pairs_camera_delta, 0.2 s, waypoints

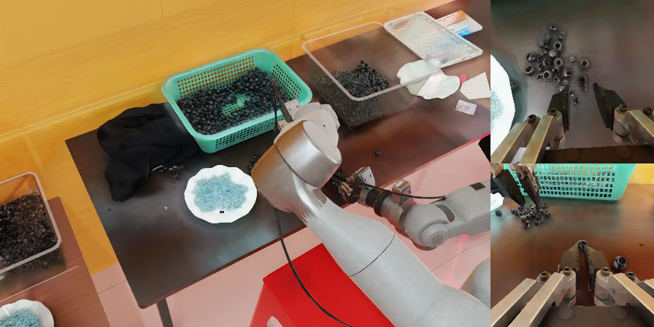R 229 32 1308, -63 -36 69, 76 -50 43, 10. L 97 3 1309, -17 32 93, 91 -31 27, 27. Camera 1031, 0 -66 -75

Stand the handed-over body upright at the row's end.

R: position x=+1 y=+1 z=+3 rotation rx=-0.1 ry=+0.3 rz=+0.4 grip=-7 | L: position x=+3 y=+3 z=+4 rotation rx=+0.0 ry=+0.1 rz=-0.2 grip=-1
